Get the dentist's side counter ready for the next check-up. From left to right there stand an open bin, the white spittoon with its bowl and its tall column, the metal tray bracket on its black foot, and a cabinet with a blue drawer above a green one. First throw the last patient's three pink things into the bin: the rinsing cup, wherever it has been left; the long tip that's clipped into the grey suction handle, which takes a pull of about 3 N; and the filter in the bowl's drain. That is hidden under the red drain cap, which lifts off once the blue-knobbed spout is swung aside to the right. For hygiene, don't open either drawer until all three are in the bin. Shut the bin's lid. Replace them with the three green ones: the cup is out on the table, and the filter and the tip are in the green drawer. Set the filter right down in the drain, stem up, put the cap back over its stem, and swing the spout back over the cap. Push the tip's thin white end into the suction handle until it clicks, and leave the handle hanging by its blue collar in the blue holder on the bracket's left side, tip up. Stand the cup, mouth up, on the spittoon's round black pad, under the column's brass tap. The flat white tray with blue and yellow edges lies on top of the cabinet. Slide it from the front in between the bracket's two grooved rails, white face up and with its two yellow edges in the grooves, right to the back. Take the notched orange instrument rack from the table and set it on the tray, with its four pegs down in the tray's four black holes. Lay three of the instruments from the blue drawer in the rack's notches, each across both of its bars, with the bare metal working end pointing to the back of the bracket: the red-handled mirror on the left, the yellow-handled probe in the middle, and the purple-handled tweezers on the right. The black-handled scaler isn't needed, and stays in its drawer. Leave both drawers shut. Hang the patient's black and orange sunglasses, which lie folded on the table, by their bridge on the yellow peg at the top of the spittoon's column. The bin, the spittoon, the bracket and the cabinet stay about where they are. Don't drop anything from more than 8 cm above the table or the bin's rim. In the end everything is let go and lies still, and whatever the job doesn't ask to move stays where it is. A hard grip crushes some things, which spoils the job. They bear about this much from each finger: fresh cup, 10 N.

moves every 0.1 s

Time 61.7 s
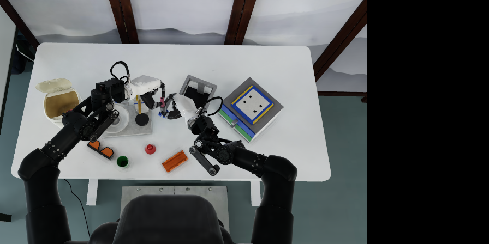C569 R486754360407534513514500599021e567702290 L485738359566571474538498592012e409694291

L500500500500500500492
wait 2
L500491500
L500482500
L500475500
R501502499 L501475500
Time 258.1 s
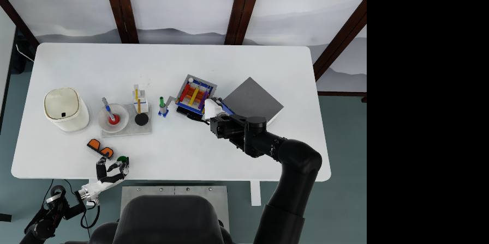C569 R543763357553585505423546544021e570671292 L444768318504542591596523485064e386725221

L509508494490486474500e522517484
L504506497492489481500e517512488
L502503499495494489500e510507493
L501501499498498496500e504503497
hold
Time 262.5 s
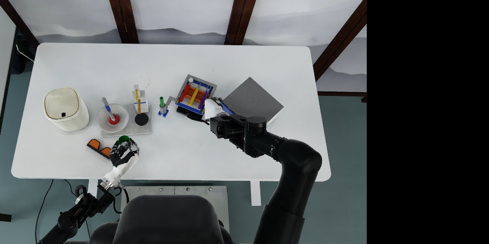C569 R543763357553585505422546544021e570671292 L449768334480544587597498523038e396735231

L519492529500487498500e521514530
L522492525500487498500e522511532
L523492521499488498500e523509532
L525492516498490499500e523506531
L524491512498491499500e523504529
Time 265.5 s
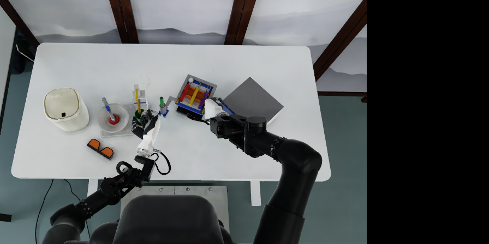C569 R543763357553585505422546544021e570671292 L463766358452548573584500555038e417738260

L499504500
L499501500500499499528
L499501500500499499528
L499500500500500500514
hold
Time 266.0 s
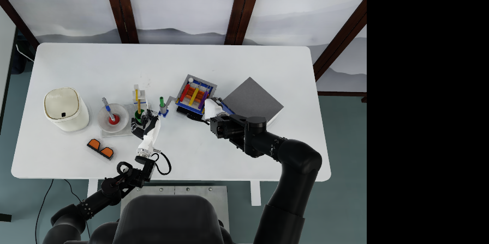C569 R543763357553585505422546544022e570671292 L463766358452548573583500555057e417739260

hold
hold
hold
L499497500
L499493500
L503494490
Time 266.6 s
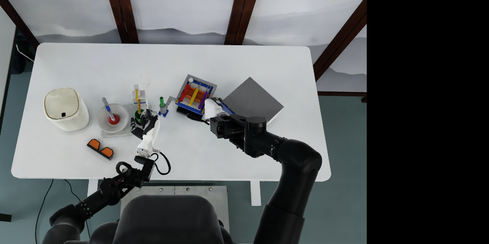C569 R543763357553585505422546544022e570671292 L463765357451548573583500555057e417739260

L508497480
L511502474
L511501474
L507492484
L504483494
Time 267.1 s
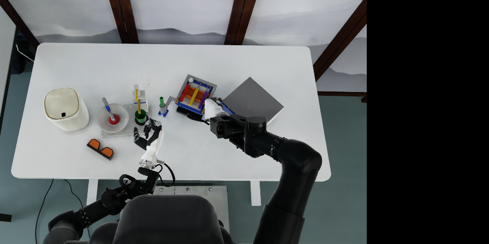C569 R543763357553585505422546544022e570671292 L466763347451549573583500555057e415740256

L501477500
L501477500
L501478500
L501477501
L501480500
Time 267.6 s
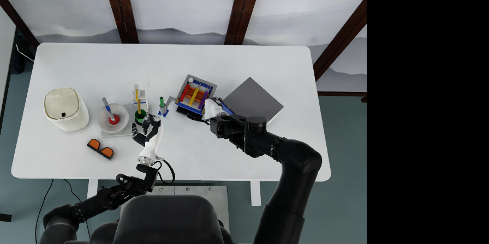C569 R543763357553585505422546544022e570671292 L466752347451549573583500555057e413737260

L500483500
L500491500e501501498
L501496500e503503496
hold
hold
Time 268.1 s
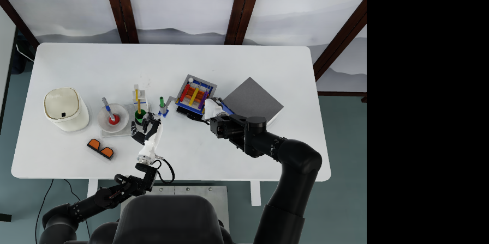C569 R543763357553585505422546544022e570671292 L466749347452548573583500555058e412737260

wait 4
L496504499499498498500e500502495
L485516494496495495500e499507484
L470531487492490491500e498512469
L456543479489486488500e498514457
L446548472488483487500e499513449
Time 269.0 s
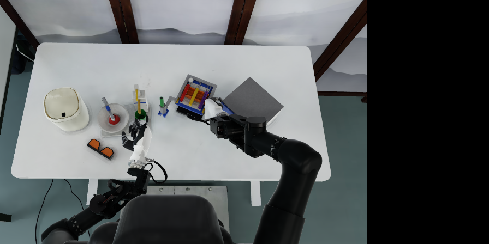C569 R543763357553585505422546544022e570671292 L452762341449563559573496568058e412741247

L441548467488481489500e500509447
L443544464489481491500e502504451
L453535466492484493500e502501460
L470521477496490496500e501499475
L488508491498496499500e500499490
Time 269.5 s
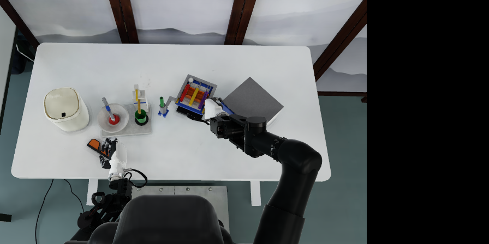C569 R543763357553585505422546544022e570671292 L430779327445576535553499585058e412743228

L498501498
hold
hold
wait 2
L499510501
L498519501
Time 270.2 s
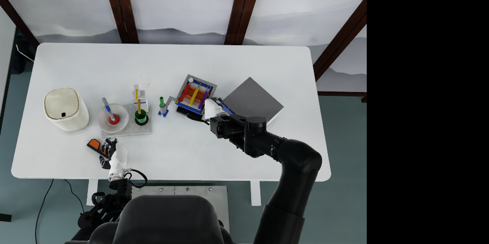C569 R543763357553585505422546544022e570671292 L430781327445576535553499585058e413743227

L498520499
L499514499
L500508500
L499504500
L500501500500500499460
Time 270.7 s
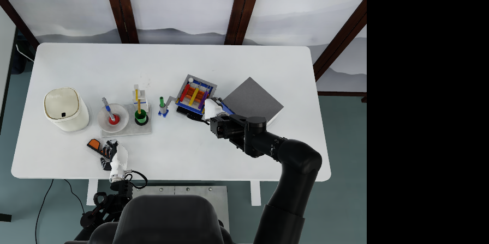C569 R543763357553585505422546544022e570671292 L430786327445576535553499585049e415744227

L500501500500500500460
L499501500500500500461
L500501500500500500467
L500500500500500500467
L500500500500500500467
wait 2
L500492500
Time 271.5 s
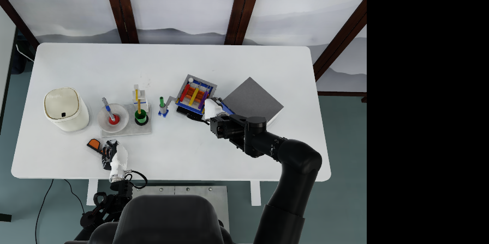C569 R543763357553585505422546544022e570671292 L430786327445576535553499585037e414744227

L500485500
L500480501
L500480501
L500488501
L501495501
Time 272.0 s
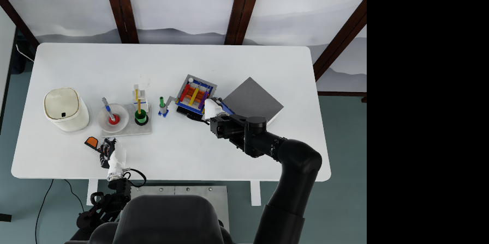C569 R543763357553585505422546544022e570671292 L429779327446576535553499585037e412743228

hold
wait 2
L502496504502501501490e500500502
L507487513506505503490e497500507
L514475525511510506490e494499515
L522462534515514510490e491497523
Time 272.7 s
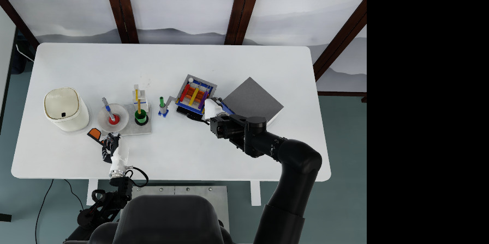C569 R543763357553585505422546544022e570671292 L434771334445568548561494579037e410742232

L532450540519519513490e488495531
L542440541524523515490e486491537
L550434537526526518490e484487541
L558432529528529522490e484482544
L563432520529531524490e484476546
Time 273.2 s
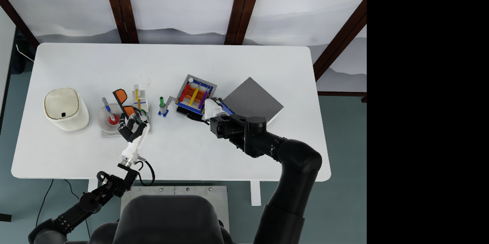C569 R543763357553585505422546544022e570671292 L460738351465520592592492537037e403736252

L564442508528531527490e484470546
L562452499528531530490e485464545
L555467492526530533490e486459542
L543482490524528535490e487454538
L528496492521525537490e488451532
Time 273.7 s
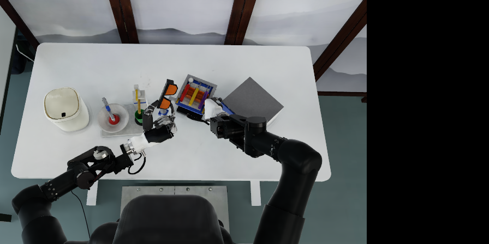C569 R543763357553585505422546544022e570671292 L489721348525470592590542489037e396716273

L510506499518520539490e489449526
L493511506516515539490e490449520
L477511514513511538490e491449514
L464509521510506535490e492452508
L454504525509502532490e493455503
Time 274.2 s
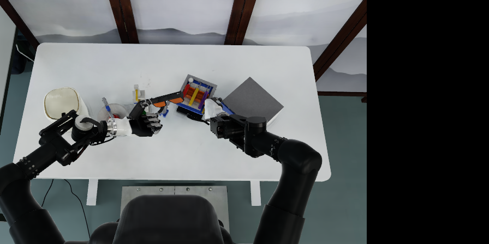C569 R543763357553585505422546544022e570671292 L481727353563482576539591489037e392692281

L449499526507498529490e494460499
L448494526506496526490e495465496
L451490523505495521490e496471495
L457489519504494516490e496477494
L467491513502495511490e497484495
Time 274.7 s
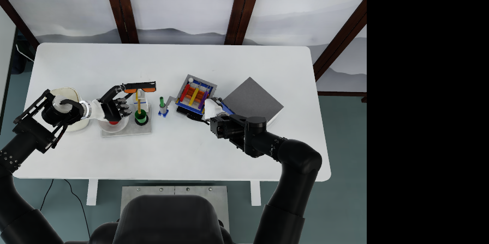C569 R543763357553585505422546544022e570671292 L458724364561500579502600498037e390676280

L481494507501497506490e498491497
L492497503e499496499
L498499501
hold
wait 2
L499512500
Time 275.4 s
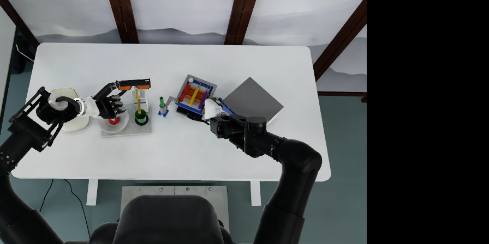C569 R543763357553585505422546544022e570671292 L454723365559502580498600499037e389675279

L499524500
L500531499
L501530499
L501530499
L500530499499500499490
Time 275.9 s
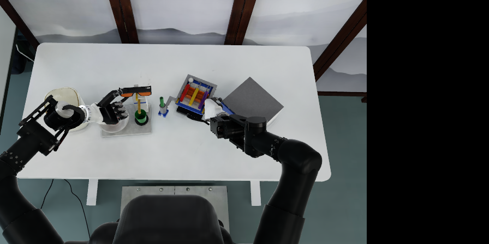C569 R543763357553585505422546544022e570671292 L454737365559501580499600499037e390681281

L500521499
L500512499e504499503
L501506500e504496503
L501506500
L501504500
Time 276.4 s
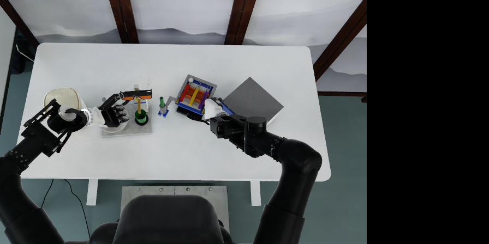C569 R543763357553585505422546544022e570671292 L454742365559502580499600499037e392682282

L500503500
L500502500500500500530
L500502500500500500530
L500502500500500500521
L500501499500500500506
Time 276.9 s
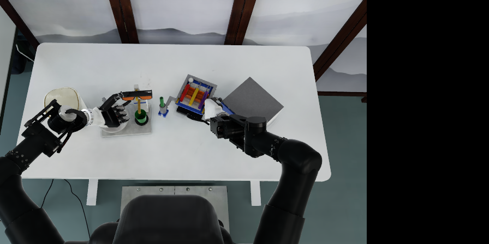C569 R543763357553585505422546544022e570671292 L454743365559501581499600499056e392682282

hold
hold
hold
L494500492
L489500486
L490501489
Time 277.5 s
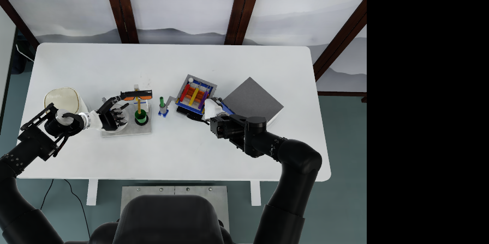C569 R543763357553585505422546544022e570671292 L452743361559502581499600499056e389682280

L492500491
L494500490
L493500491
L495500493
L495500494
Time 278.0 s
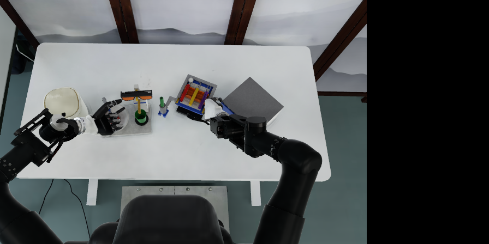C569 R543763357553585505422546544022e570671292 L449743357559501581499600499057e386680276

L497495496e499491498
L499490499e500489499
L501491501
L501497500
hold
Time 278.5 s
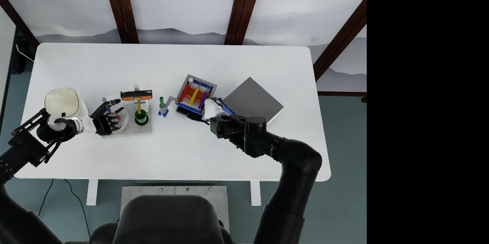C569 R543763357553585505422546544022e570671292 L448741357559501581499600499057e385678276

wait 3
L498503497501501501500e499500499
L495511490503505504500e497502497
L491520481505510507500e494505494
L489529471505513508500e491508491
L489533462505516508500e490508489
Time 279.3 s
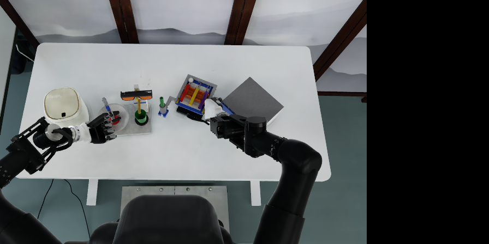C569 R543763357553585505422546544022e570671292 L445749347572502570490599508057e383680273

L491533456504518507500e491507488
L492530456502517506500e492506489
L493524461501514505500e493505491
L496515474500509503500e496503494
L498506490500503501500e498501498
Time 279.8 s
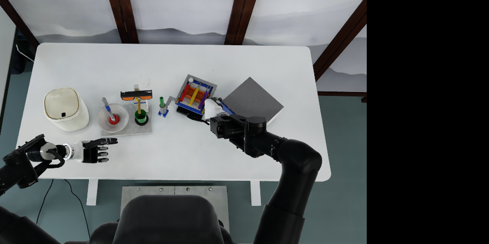C569 R543763357553585505422546544022e570671292 L442761330586507551484598514057e379682269

L500501498
hold
hold
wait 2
R499502494499501500500e499499500
R496507479496502501500e500498500
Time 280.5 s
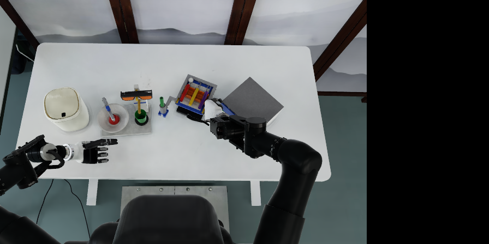C569 R543764355553585503423546544022e570670292 L442761329586507551484598514057e379682268

R493513459491504501500e501495499
R494516442488505500500e502493498
R498515430486505499500e503492497
R503512425485505497500e503492497
R507507430486504495500e503492497
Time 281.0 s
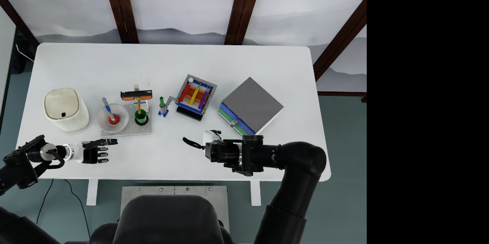C569 R542772322554582478428558539022e571667291 L442761329586507551484598514057e379682268

R508502442489502495500e502493498
R507499464494501497500e502495498
R503499487e501497499
R502499499
hold
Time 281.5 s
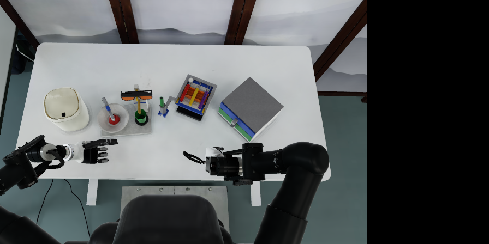C569 R544772309556577471431563535022e571666290 L442761329586507551484598514057e379682268

hold
hold
hold
hold
hold
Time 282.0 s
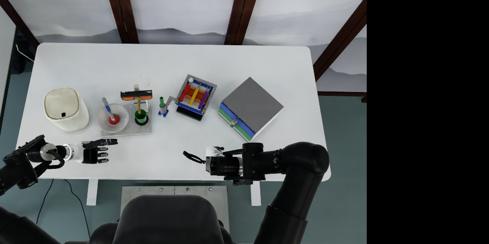C569 R544772309556577471431563535022e572666290 L442761329586507551484598514057e379682268

hold
hold
hold
hold
hold
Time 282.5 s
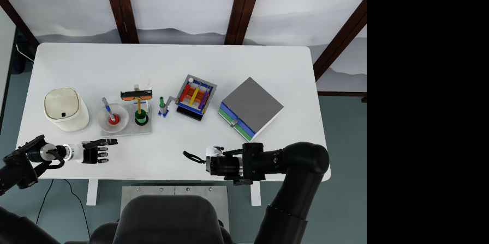C569 R544772309556577471431563535022e572666290 L442761329586507551484598514057e379682268

done
